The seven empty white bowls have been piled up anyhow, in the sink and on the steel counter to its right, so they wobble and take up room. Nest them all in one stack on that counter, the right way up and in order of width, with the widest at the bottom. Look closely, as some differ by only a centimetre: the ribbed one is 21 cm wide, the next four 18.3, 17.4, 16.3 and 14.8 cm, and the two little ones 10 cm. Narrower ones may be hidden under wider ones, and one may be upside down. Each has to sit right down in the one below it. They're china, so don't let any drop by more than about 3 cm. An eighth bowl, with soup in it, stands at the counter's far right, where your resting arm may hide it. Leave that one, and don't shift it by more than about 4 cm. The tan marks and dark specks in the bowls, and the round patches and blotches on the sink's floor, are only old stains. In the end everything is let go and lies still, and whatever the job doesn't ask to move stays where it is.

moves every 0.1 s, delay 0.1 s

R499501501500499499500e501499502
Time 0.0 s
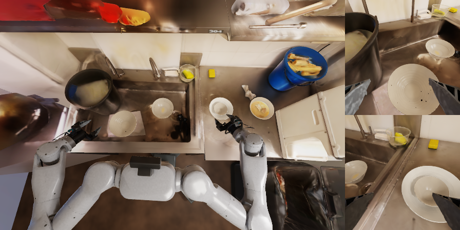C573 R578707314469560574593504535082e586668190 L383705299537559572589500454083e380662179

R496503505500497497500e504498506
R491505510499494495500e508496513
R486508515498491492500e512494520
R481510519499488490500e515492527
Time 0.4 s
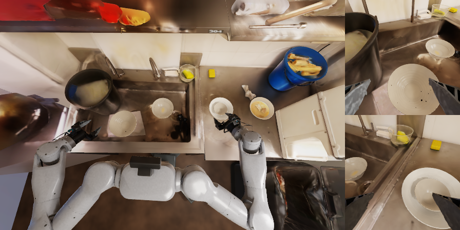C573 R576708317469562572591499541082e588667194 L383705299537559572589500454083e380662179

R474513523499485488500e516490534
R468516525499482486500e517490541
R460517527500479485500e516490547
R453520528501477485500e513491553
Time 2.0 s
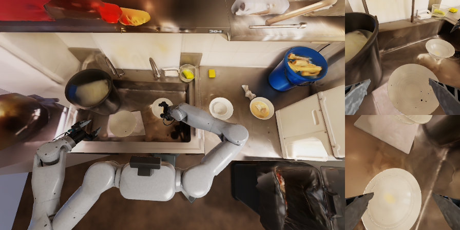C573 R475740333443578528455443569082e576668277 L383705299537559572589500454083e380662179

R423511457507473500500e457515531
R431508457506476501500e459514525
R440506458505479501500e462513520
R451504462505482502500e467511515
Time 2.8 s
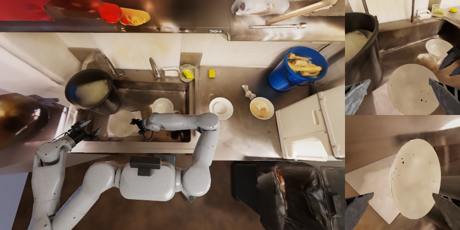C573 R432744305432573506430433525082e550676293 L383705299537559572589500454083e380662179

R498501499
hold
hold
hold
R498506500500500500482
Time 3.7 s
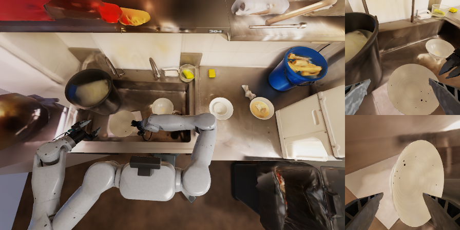C573 R430748304432573506430433524051e547679293 L383705299537559572589500454083e380662179

R495515499500500500483
R494514499500500500485
R493514500500500500492
R492513501
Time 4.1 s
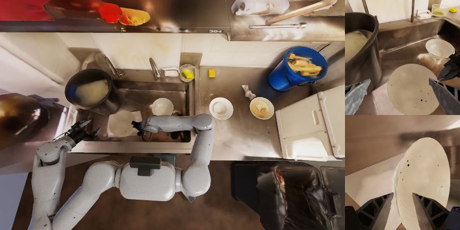C573 R428753305432573506430433525025e545681293 L383705299537559572589500454083e380662179

R491512501
R495507500
R498502499
R500501499499500500478
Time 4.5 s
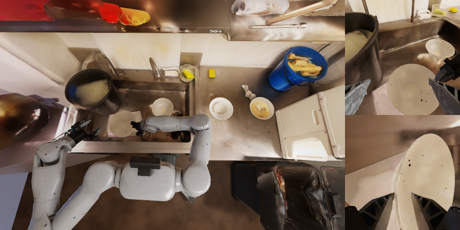C573 R425757305432573506430433525023e542683293 L383705299537559572589500454083e380662179

R500501499499500500478
R500500500500500500492
hold
hold
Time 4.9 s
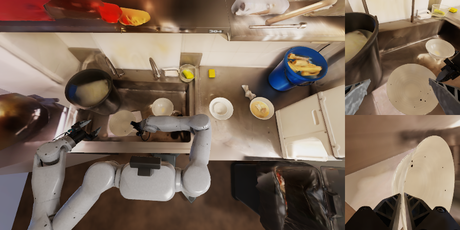C573 R425757305432573506430433525003e542683293 L383705299537559572589500454083e380662179

hold
R500494500
R500488500
R499485501
R500483502
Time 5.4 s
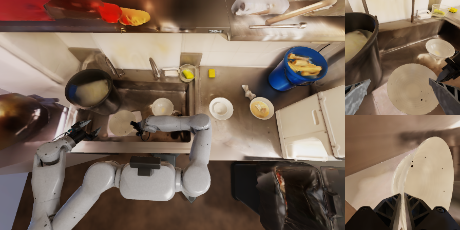C573 R426755305433574505429434525003e542682293 L383705299537559572589500454083e380662179

R500483501
R501483501
R501483501
R501483501
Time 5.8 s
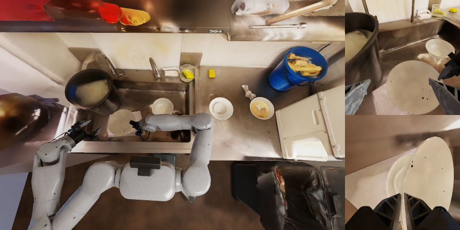C573 R426749305433574505429434525003e544680294 L383705299537559572589500454083e380662179

R500484501
R502484500
R504484500
R506484500
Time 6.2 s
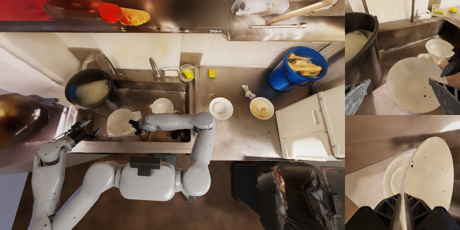C573 R427744304433574505429434525003e545677294 L383705299537559572589500454083e380662179

R506484500
R505484500
R505484500
R504487500
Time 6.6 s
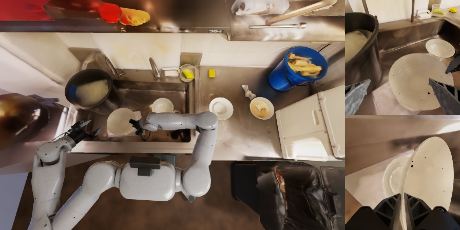C573 R429738304433574505429434525003e548674294 L383705299537559572589500454083e380662179

R505488500
R507487499
R509486499
R509486499
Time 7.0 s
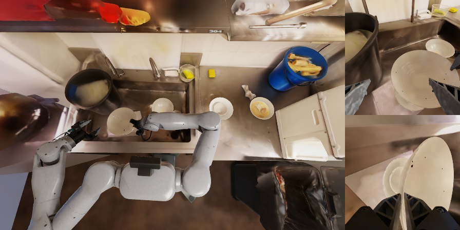C573 R432734303433574505429434525003e551672293 L383705299537559572589500454083e380662179

R508486499
R506488499
R507488499
R508487499
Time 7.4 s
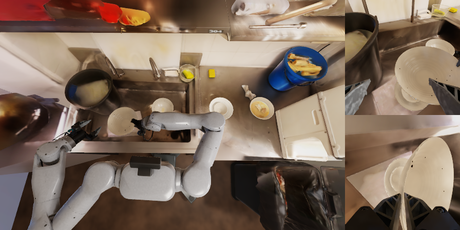C573 R435730302433574505429434525003e555670292 L383705299537559572589500454083e380662179

R507488500
R504492501
R501496500
R500498500
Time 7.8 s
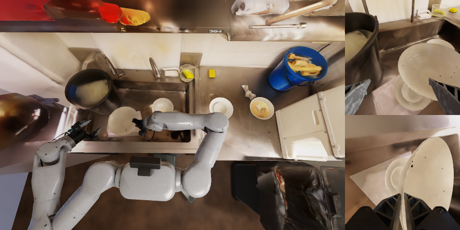C573 R437727302433574505429434525003e557668291 L383705299537559572589500454083e380662179

R499498500
R499498501
R499498501
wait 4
R502500501e501500499
R507499504500501500499e505499497
R514499510499503500499e511499494
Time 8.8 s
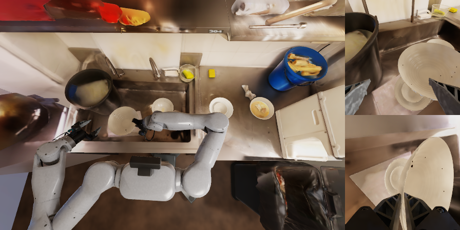C573 R438726302432573506430433525003e558668291 L383705299537559572589500454083e380662179

R521499514499504500499e517499491
R529499518499506499499e522499487
R536499521498507499499e526498482
R542498523498508500499e530498478
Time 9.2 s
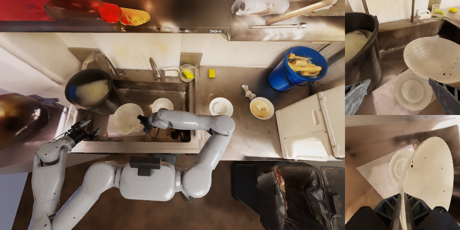C573 R447725308433574508431434530003e566667286 L383705299537559572589500454083e380662179

R549498525498510500499e533497472
R556497524498511500499e535496467
R562496523498511500499e536496461
R567495521498512500499e535495456
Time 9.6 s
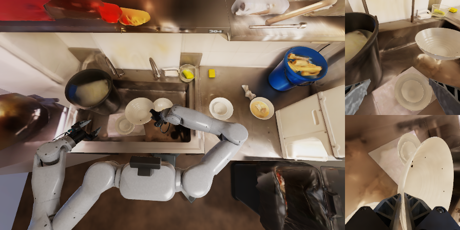C573 R467724317434574514436435540003e578666275 L383705299537559572589500454083e380662179

R571494517498514501499e533495450
R575493512499514501499e531494445
R578492507499514500499e526493440
R580492501499515500499e521493437
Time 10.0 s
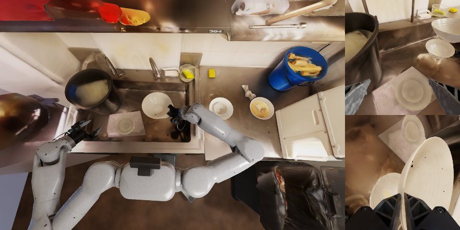C573 R495721323436573524444435552003e591664255 L383705299537559572589500454083e380662179

R580489495500515501499e516493433
R580489489500516500499e509492430
R578489482500516500499e502492430
R574488476500515500499e495492429
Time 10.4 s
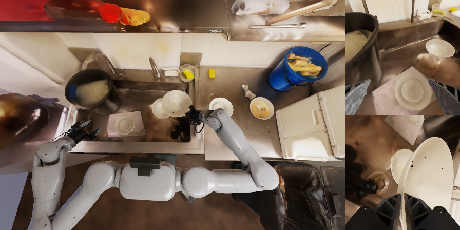C573 R526716321442573536456435562003e597661229 L383705299537559572589500454083e380662179

R572487471501516499499e488492430
R567487466502515499499e481492431
R562487462502515499499e475492435
R557487459501515499499e470493439
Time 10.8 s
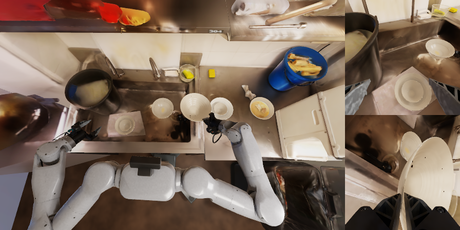C573 R553711309450572548468433568003e592658202 L383705299537559572589500454083e380662179

R551488455501514498499e465493444
R545488454501514498499e461494448
R538488454501514498499e458494454
R533488455502513497499e457495460
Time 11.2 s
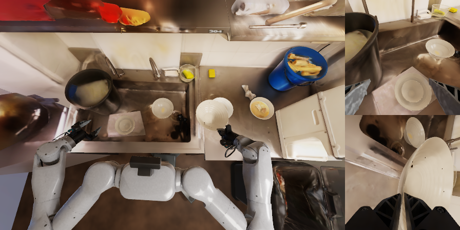C573 R572705292461572557480433571003e579655180 L383705299537559572589500454083e380662179

R528489456501511497499e457496466
R523491458501511498499e459496472
R518491462501510498499e460497476
R514492466500509498499e463497481
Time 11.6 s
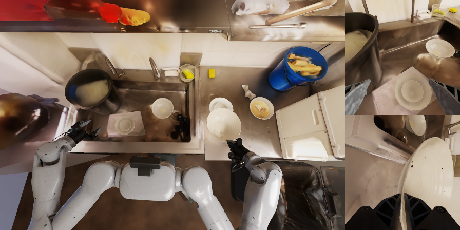C573 R583701275473572564488432572003e562654166 L383705299537559572589500454083e380662179

R510494470500508498499e467498485
R507495474501506498499e471498489
R505496479500505499499e477499492
R504497485500504499499e484499495
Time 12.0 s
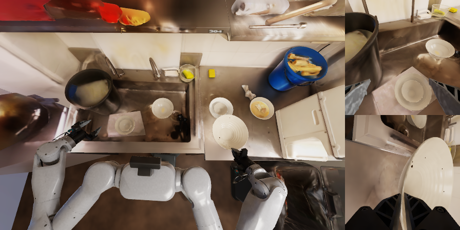C573 R586698263481572567492431572003e550653161 L383705299537559572589500454083e380662179

R502498492e490499497
R500500497e496500499
hold
hold
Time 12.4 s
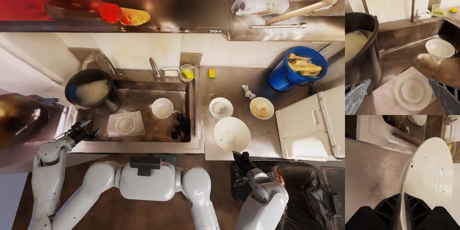C573 R587698261483572567493431572003e547653159 L383705299537559572589500454083e380662179

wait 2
R500506500
R500512500
R499514500
R499511501
R499511501
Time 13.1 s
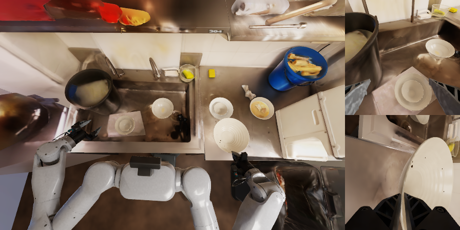C573 R587702260483572567493431573003e547656159 L383705299537559572589500454083e380662179

R499513501e501519500
R499514501e501520500
R499514502
R499512502
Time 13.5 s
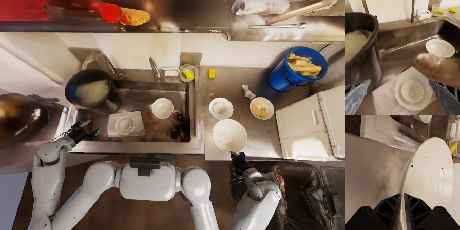C573 R588708260484572567493432573003e547662159 L383705299537559572589500454083e380662179

R499512502
R499513501
R499514501
R499514501
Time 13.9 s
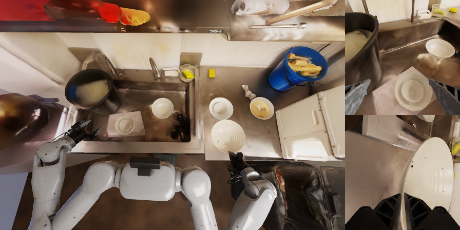C573 R587713260483572567493432573003e547667159 L383705299537559572589500454083e380662179

R500512501
R500512500
R500514500
R500514500
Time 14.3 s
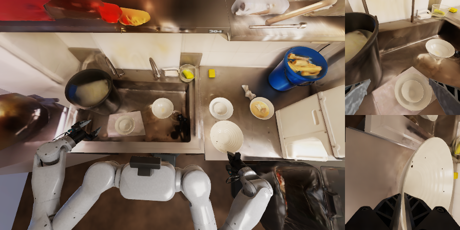C573 R587719260483572567493432573003e546672160 L383705299537559572589500454083e380662179

R500514501
R500512501
R499512501
R500514500
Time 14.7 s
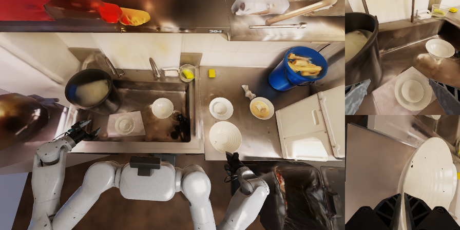C573 R587724261483572567493431572003e545677160 L383705299537559572589500454083e380662179

R500512500
R500511500
R500512500e500502500
R500507501e500498500
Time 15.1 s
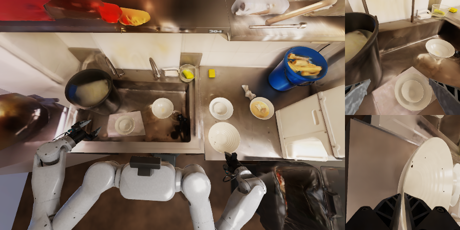C573 R587729261483572567493431572003e545680161 L383705299537559572589500454083e380662179

R499503499
R500501499499501500514
R500501499499501500513
R499501499500500500508
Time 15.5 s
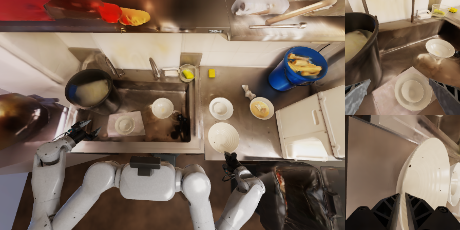C573 R587730261484572568494431572010e545680161 L383705299537559572589500454083e380662179

hold
hold
hold
R500496496
R500491492
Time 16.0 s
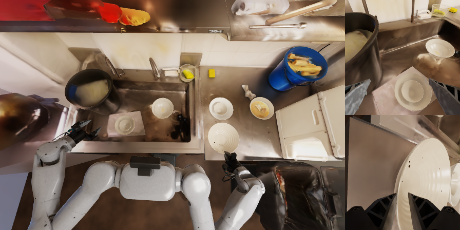C573 R587730260483572568494431572014e544680161 L383705299537559572589500454083e380662179

R501489489
R500491490
R500490495e501481496
R499487498e503478496
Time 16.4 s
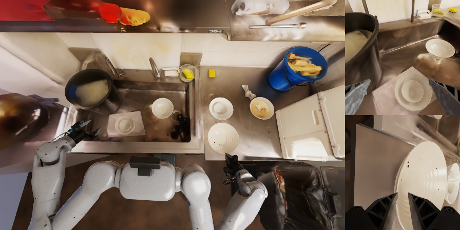C573 R587726257484571568494430572014e542675159 L383705299537559572589500454083e380662179

R498486498
R499486499
R499486499
R499486499
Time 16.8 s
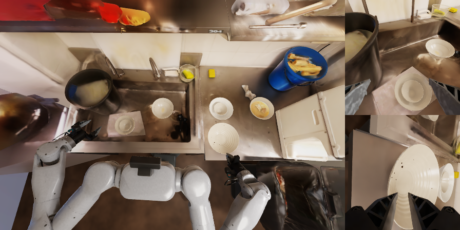C573 R587720257483571568495430572014e543668158 L383705299537559572589500454083e380662179

R499486498
R500492498
R497494501499500500505
R493491505499500500505
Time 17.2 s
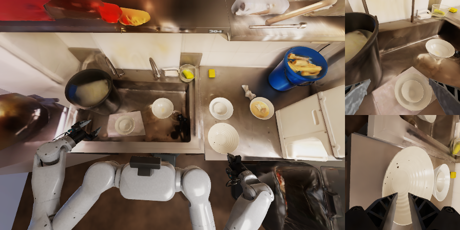C573 R586716257483572568494431572015e543664158 L383705299537559572589500454083e380662179

R492490506
R492490505
R492490505
R493490505
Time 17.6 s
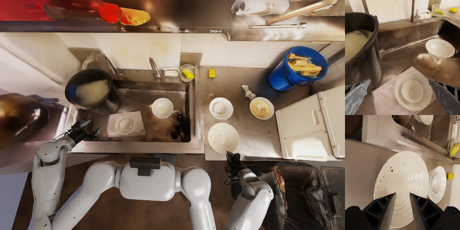C573 R583711260483572568495431572018e543660158 L383705299537559572589500454083e380662179

R493490506
R495494504
R494494504
R492492505
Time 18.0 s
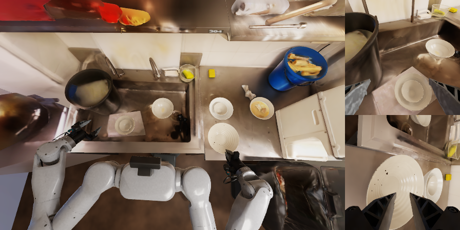C573 R580708262483572568495431572018e543657158 L383705299537559572589500454083e380662179

R491491506
R493493505
R497497502
hold
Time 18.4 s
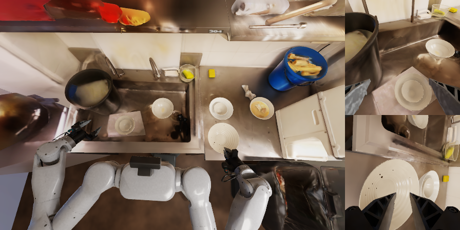C573 R578705264483572568494431572018e543654158 L383705299537559572589500454083e380662179

hold
hold
R499500501e502500500
R498501506501499501500e507501502
R497502513502498503500e515502504
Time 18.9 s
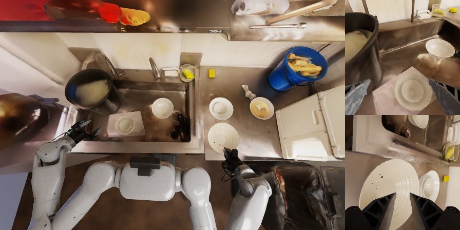C573 R577705265483572567494431572018e544654158 L383705299537559572589500454083e380662179

R496504519502497504500e523503506
R494505525503496505500e529504509
R491507531503496506500e535505513
R488509535502495506500e540505517
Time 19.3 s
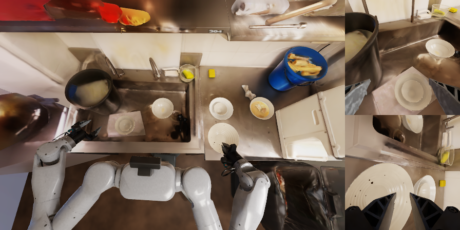C573 R575706273477568569496428570018e553655162 L383705299537559572589500454083e380662179

R483510539502494507500e543506522
R480512542502494507500e546506528
R476514544501493507500e547507534
R471516545500492507500e547507540
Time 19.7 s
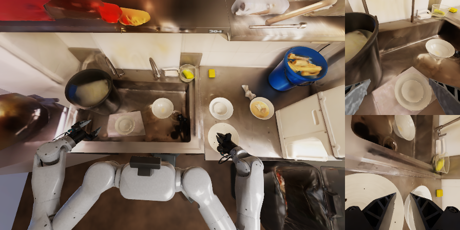C573 R569711289466564569499426568018e569657171 L383705299537559572589500454083e380662179

R466518546500492506500e545507546
R461521544499492505500e542507551
R456523542498491504500e538506557
R453524539498491503500e533506561
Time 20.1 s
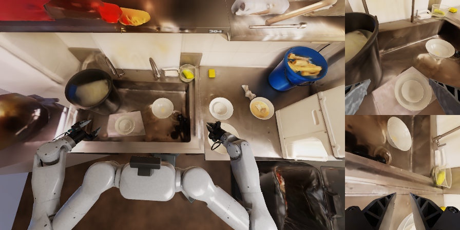C573 R556718307455561565499427568018e586660190 L383705299537559572589500454083e380662179

R450525536498490501500e527505564
R448526532498490500500e521504567
R447527528498490498500e514504568
R447528522498490497500e507503567
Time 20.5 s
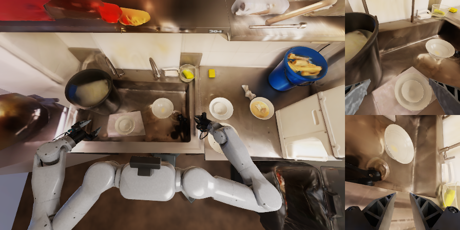C573 R537729321447562558492428569018e596662215 L383705299537559572589500454083e380662179

R447528517499490496500e501502565
R449529512499490495500e495502563
R453524512500490494500e491499560
R456520511502491493500e487499555
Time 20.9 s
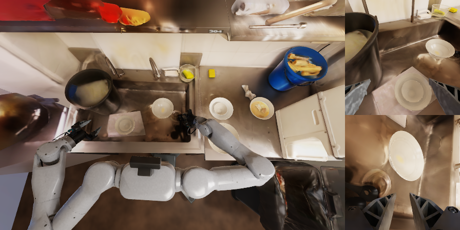C573 R517740328445567550479431569018e596663240 L383705299537559572589500454083e380662179

R459520506502491494500e484499549
R463518503502491494500e483499543
R470515503503493494500e483499537
R474512501503494495500e484498530
